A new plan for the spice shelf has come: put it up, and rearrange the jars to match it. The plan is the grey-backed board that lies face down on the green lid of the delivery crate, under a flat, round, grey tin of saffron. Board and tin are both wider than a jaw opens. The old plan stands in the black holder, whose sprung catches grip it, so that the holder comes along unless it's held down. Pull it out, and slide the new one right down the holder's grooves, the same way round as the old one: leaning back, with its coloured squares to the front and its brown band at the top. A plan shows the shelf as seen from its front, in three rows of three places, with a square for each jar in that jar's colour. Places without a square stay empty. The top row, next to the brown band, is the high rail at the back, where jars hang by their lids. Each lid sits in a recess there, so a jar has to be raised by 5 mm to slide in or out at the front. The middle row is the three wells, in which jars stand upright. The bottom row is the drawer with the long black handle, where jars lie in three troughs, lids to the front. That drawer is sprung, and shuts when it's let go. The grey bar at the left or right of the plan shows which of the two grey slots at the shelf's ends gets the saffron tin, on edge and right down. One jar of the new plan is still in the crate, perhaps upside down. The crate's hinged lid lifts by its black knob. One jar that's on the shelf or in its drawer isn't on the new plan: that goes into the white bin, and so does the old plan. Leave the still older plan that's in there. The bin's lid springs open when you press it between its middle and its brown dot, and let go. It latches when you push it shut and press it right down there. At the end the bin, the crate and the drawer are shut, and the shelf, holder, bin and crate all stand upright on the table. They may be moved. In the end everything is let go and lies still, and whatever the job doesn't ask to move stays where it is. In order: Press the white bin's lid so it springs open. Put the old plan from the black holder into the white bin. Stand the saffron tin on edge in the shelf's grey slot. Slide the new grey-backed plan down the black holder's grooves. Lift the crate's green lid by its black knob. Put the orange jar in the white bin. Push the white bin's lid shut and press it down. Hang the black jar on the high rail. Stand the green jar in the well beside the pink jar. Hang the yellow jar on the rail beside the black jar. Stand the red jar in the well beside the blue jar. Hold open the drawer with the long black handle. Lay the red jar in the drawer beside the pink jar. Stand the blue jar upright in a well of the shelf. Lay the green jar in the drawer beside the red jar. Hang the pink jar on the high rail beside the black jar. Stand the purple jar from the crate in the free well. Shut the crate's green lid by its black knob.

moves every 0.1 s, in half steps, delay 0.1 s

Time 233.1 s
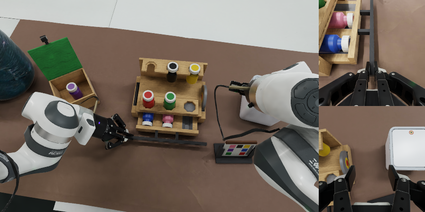C565 R569639327514583554596501473058e600554186 L477689302574567492491498400012e405557233

L494498422
L494498422
L497498446
L498498468
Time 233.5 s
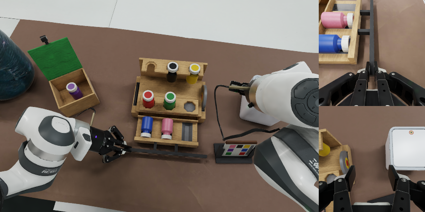C565 R569639327514583554596501473058e600554186 L476689291574567493491498400012e400555226

L502498484
L507498493
L509498507
L511498519
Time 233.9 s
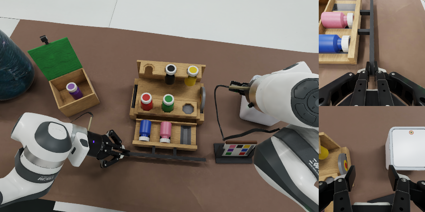C565 R569639327514583554596501473058e600554186 L475689288574567493492499400012e398555223

L511498519
L511498519
L511498519
L511498519
L511498519
L510500517
L509502511
L509504505
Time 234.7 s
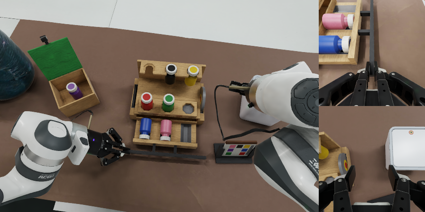C565 R569639327514583554596501473058e600554186 L475688290574567495492500400012e398555224

L506504499
L503504496
L501502494
L499502494
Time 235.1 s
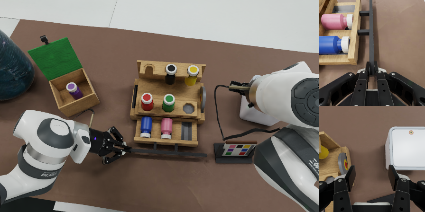C565 R569639327514583554596501473058e600554186 L476688291574567495492501400012e399555225

L499500494
L498500482
L498500470
L497500458498498500490
L493500448
L492498455
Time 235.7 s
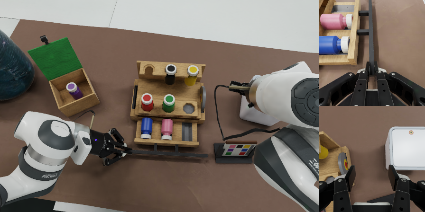C565 R569639327514583554596501473058e600554186 L477689290574567494492500400012e399555225

L489498461
L488498469
L488498473
L488498483
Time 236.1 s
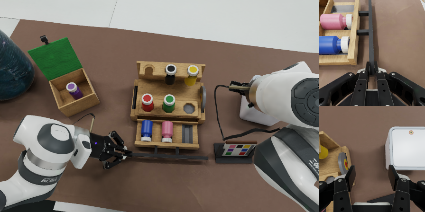C565 R569639327514583554596501473058e600554186 L477689287575566494493500400012e398555224

L489498489
L490498497
L491498505
L491498505
L491498505
L491498505
L491498505
L491498505
L491498505
L491498505
L491498505
L491498505
